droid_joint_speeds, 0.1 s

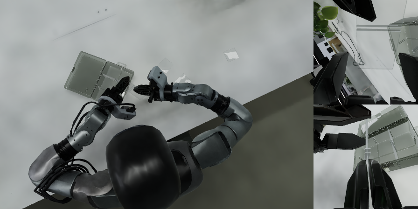R joints -19 -49 15 -32 80 36 4, 249 -29 130, 49 80 -33, 61 -59 -53, 1. L joints -63 68 -65 -39 37 15 -35, 284 8 143, 56 -62 -56, -7 63 -77, 63. Camera 94 -35 846, 11 -5 -99, -39 -92 0

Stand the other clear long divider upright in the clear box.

[0.02, -0.03, -0.01, 0.00, 0.01, -0.01, 0.02, 1.00, 0.00, 0.00, 0.00, 0.00, 0.00, 0.00, 0.00, 0.22]
